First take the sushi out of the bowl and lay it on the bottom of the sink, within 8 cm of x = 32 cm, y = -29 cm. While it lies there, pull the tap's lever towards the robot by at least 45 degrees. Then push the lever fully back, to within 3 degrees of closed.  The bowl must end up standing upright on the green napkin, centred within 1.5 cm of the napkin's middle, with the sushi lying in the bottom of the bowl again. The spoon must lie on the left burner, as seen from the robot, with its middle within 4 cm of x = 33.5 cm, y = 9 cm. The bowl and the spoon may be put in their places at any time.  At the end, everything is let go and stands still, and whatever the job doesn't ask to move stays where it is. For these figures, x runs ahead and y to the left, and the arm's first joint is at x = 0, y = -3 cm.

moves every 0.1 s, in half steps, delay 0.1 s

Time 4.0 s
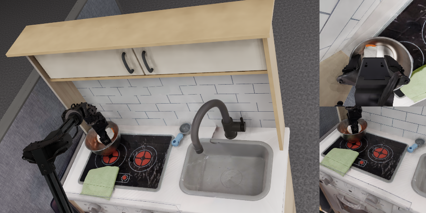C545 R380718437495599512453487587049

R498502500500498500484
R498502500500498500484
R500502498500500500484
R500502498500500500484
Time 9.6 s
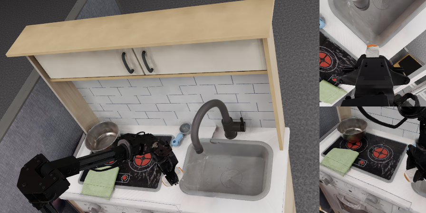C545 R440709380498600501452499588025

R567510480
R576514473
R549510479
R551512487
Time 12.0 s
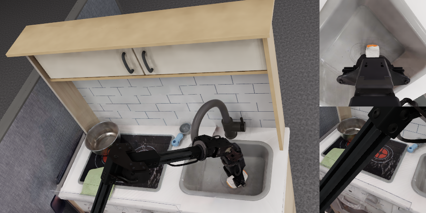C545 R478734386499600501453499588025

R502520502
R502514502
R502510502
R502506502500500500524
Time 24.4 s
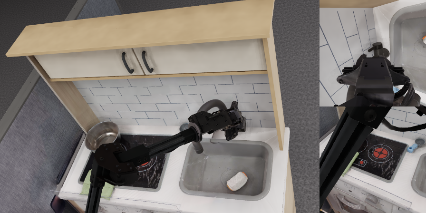C545 R488701411509581559534442574028

R495524448476470496505
R493526448476472498507
R493526450476472498505
R491528451476470498505
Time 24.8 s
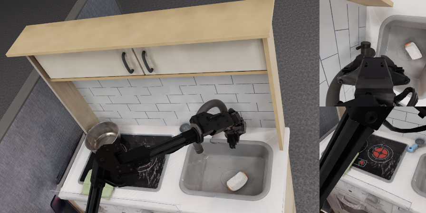C545 R485704405503588547512453588038

R490528453476472498500
R491532451474472499500
R488534453474470499500
R486538457474470499505
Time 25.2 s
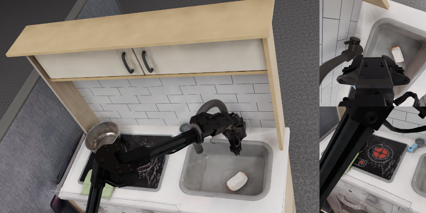C545 R484707399500594533489467594041

R483538458474472499505
R483542458473472501505
R480542464473470501500
R482542466473468501500
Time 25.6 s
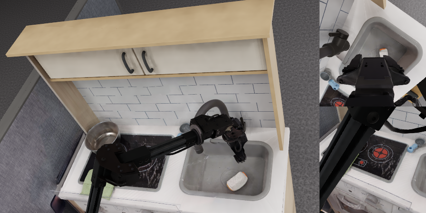C545 R484712393501598518468484593047

R484544466473470501500
R485548469479480502500
R487548471487490504500
R489544472491494504500
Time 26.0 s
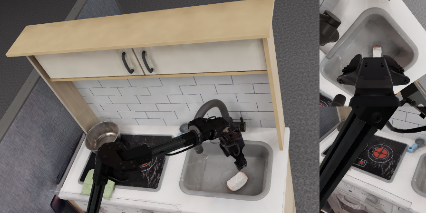C545 R481718391502600505452497588048

R491534474491496504500
R492528476493498505500
R492528478495500505500
R492528478495500505500
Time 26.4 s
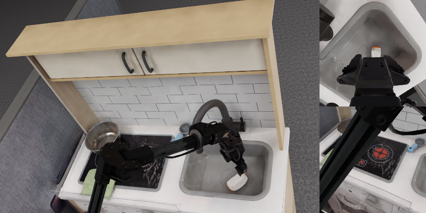C545 R481723390503600503450498586048

R492528478495500507500
R494526479495500505500
R494528479495500505500
R492524478495500507500
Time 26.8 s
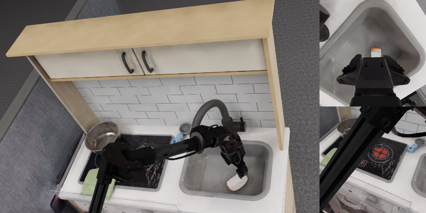C545 R481726390503600503449499586048

R492518478495500507500
R494514479495502505500
R493512480495500505500
R493512480495500505500
R494512479495502505500
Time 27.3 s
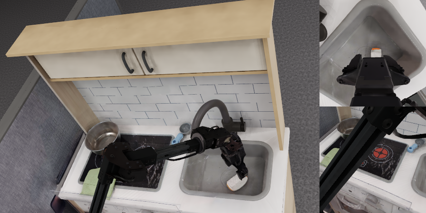C545 R481727389502600503449499586048

R497508485
R498504489
R497502493
hold
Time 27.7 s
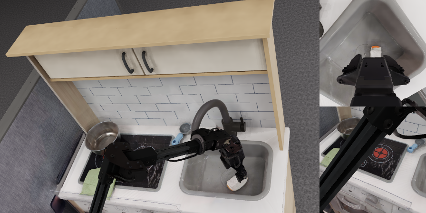C545 R479728388500600501449499586048

hold
hold
R500508490
R499518484
R501524486
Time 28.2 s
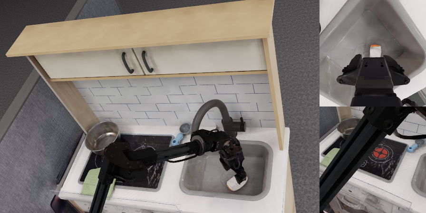C545 R479730387500600501449499586048

R503530492
R501532496
R498532498
R500518498500500500492
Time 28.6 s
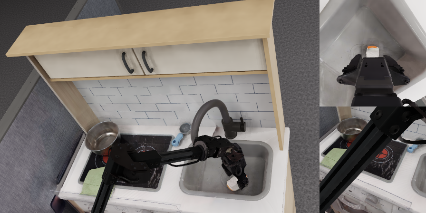C545 R479735386500600501449499586048

R500506500500500500492
R502500502500500498484
R502500498500500498484
R500500500502500500484
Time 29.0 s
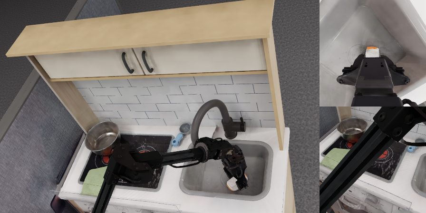C545 R479736386500600500449500586031

R500500500500500500484
R502500500500502500484
R502500500502502500485
R500500500500500500492
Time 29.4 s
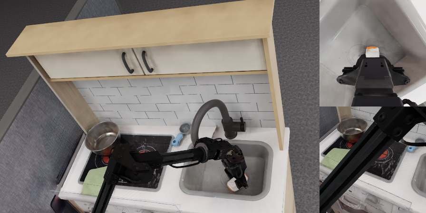C545 R479736385500600500448500586025

R500500500500500500492
R500478502500500500492
R500458502
R502420502
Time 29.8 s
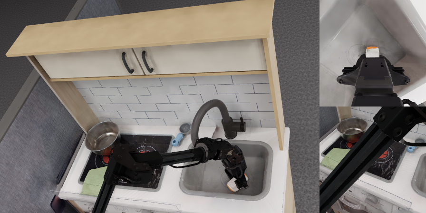C545 R479736385499600500448500586025

R502390502
R506402501
R508424501
R504460501
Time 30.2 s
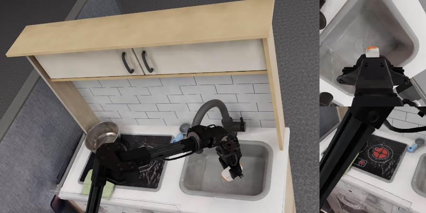C545 R478720385497600500448499586025

R502482500
R502490498
R502492498
R502492500
R502492498
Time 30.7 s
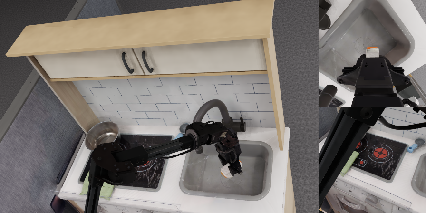C545 R478717385498600500448499586025

R502494498
R502496500
hold
hold
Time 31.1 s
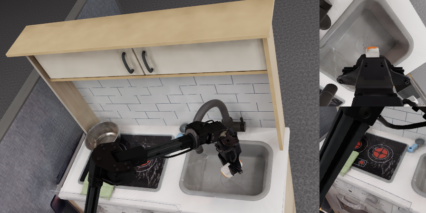C545 R478717385498600500448499586025

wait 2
R486496487500496500490
R473492473500492500490
R456486463500488500490
R444486461500484500490
R444486463502484498490
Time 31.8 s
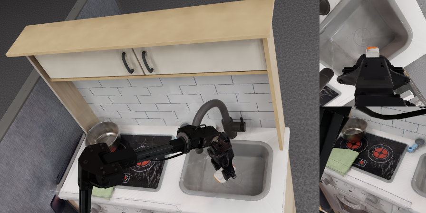C545 R472714380498600499443499582025

R439486478502486498490
R432486493502484498490
R427486501502482498490
R452492505500488498490
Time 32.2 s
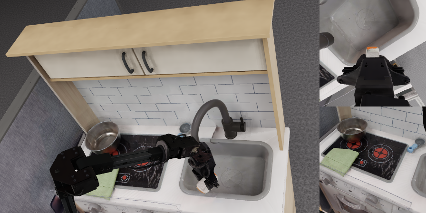C545 R460711374499600499435500576025

R452492518502486498490
R439494523502484500490
R426492527500482500490
R449496521502488498490
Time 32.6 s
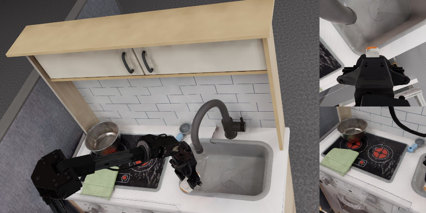C545 R449709376499600499428500570025

R452494526502488498490
R439494531500484500490
R428492537500480500490
R451496525502486500490
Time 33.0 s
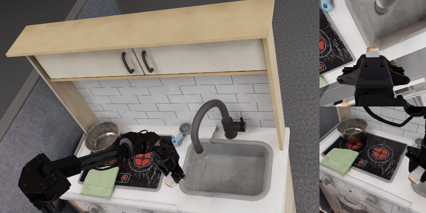C545 R439708381500600500422500563025

R452498528502486502490
R442498536500486502490
R431494544500482502490
R449498531500486502490
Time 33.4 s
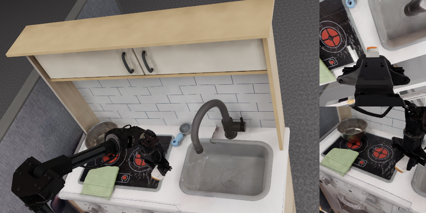C545 R430706387500600500417500556025

R453496532500488502490
R444494538500486502490
R432494546500480502490
R453496534500486500490
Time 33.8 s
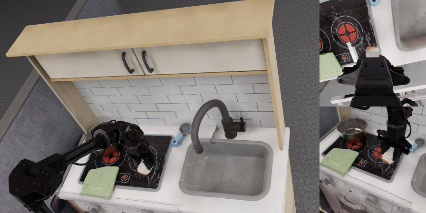C545 R420705393500600499413500549025

R453498532500488500490
R442496540500486502490
R432494546500480502490
R454500530500486502490
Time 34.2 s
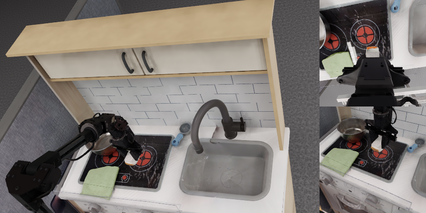C545 R411702401500600501409500541025

R454502530498488502490
R444500540498486502490
R436498549500482500490
R454502530498488502490
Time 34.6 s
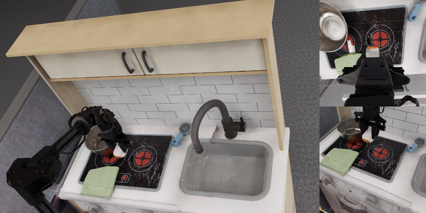C545 R402701408500600501405499533025

R457506533502492500490
R451506546507496497490
R443508555511494498490
R459508535506494499490
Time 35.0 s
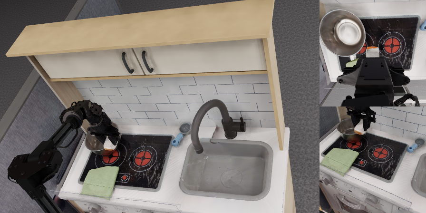C545 R394700416501600504404499529025

R465508534507496497490
R466508540509498498490
R464510540509498498490
R468510533506498499490
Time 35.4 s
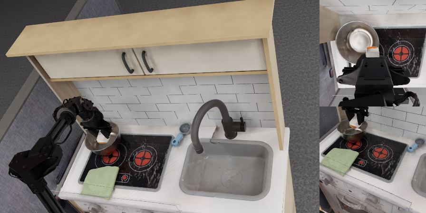C545 R388701423502600510404499529025

R473508527506496499490
R481508517
R483508515
R485508517504500499490
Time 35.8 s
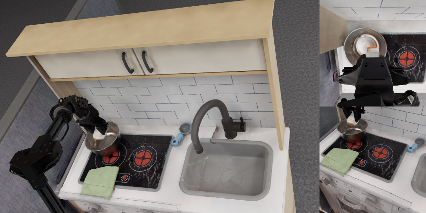C545 R385701428503599513404499528025

R485508514
R483508513
R483506515504498501490
R483508513
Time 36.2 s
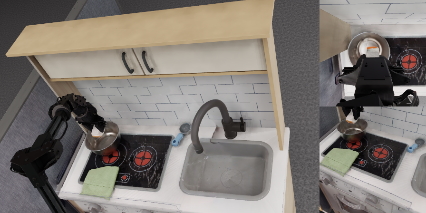C545 R383701431504599515404499528025

R486508510
R491508504
R494508501
R494506501
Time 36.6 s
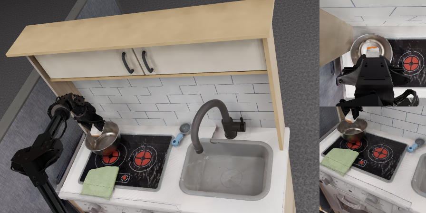C545 R382701432503599516404499528025

R494506501
R493506503
R494504501
R496502501
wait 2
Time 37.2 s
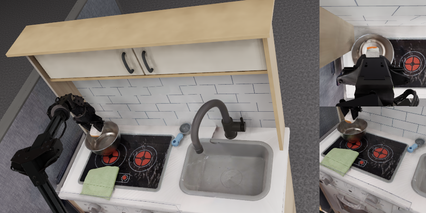C545 R381702432503599516404499527025

hold
R498516500496500501490
R498532500489500502490
R498548500483500503490
R498550500483500505490
R499548496483500505490
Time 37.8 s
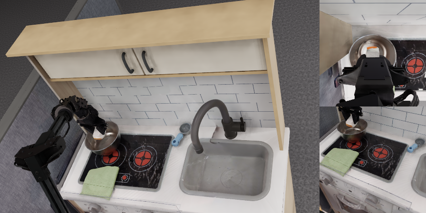C545 R381708433503599510404500527025

R499530496487500506490
R501522496491502504490
R501522496493502505490
R499520496493500505490
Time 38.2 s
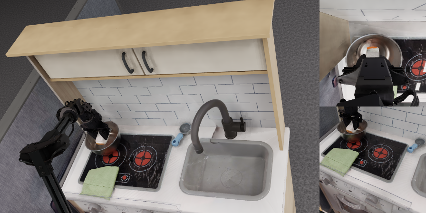C545 R381714432502600503404501527025

R498518498493500503490
R502516500
R500516498
R500514498
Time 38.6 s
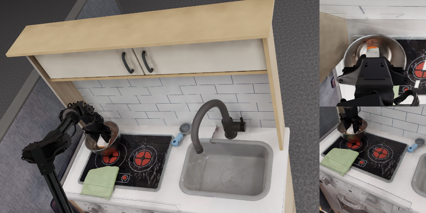C545 R380718432501600500404501527025

R500512498
R500508498
R501508496
R500504498499500504517
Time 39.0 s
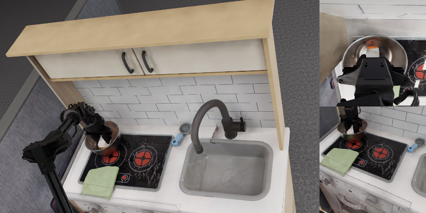C545 R380719432501600500404501527025

R500504498499500504517
R501506496497502504511
hold
hold
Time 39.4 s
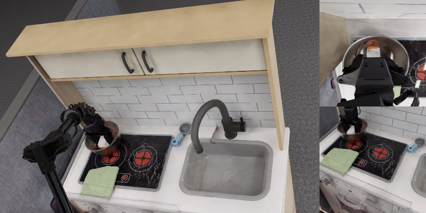C545 R380720432500600500404500527041

hold
hold
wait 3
R500482500
R502464500502500502500
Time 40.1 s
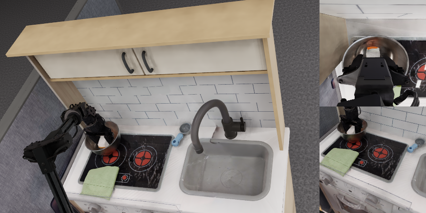C545 R380720432500600500404500527041

R509436498504500509500
R515410497506500513500
R536432494506502509492
R548468495507502505492
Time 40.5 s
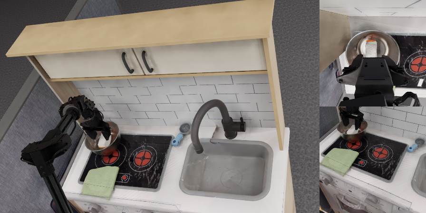C545 R382710431493600500404494526039

R543490490503502505495
R534496490499504504500
R528494493501502504500
R521494494
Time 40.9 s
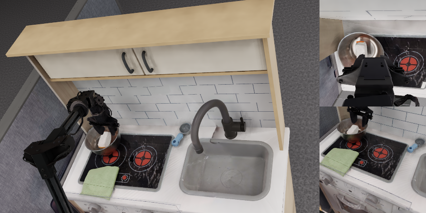C545 R389707430490599502404490526033

R518500493
R513506494
R509508498
R509508498502502502500
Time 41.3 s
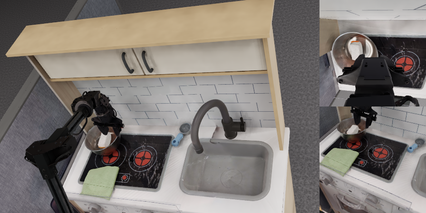C545 R393707429489599502404489526033

R511508498
R507504497
hold
hold
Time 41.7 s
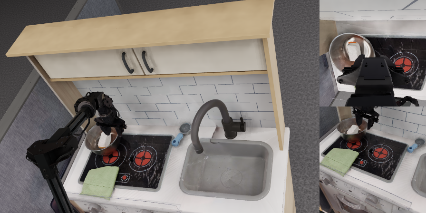C545 R394708429488599503404488527033

hold
R498514498
R499524496502500502500
R497530495
R496532497
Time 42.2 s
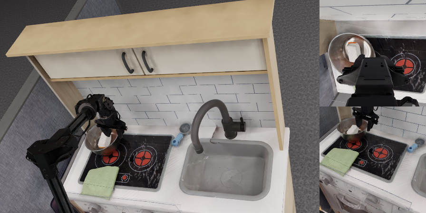C545 R394710429487599505405486526033

R496532499
R496532497
R496520499498498500467
R496508499498498500467
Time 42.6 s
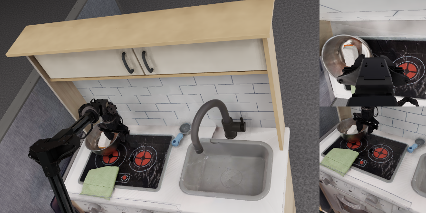C545 R394715429487599505405486527025

R498504500500500500483
R498504500500500500495
R498502500500500500495
R498502498498498500495
R498484498
R500462500
R500450500
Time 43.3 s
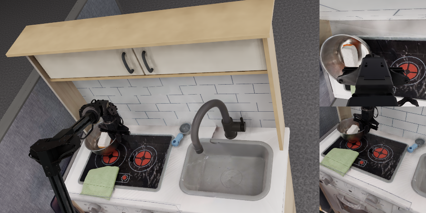C545 R394716428486599503405486527006

R500446500
R501454508
R503474507
R502488502
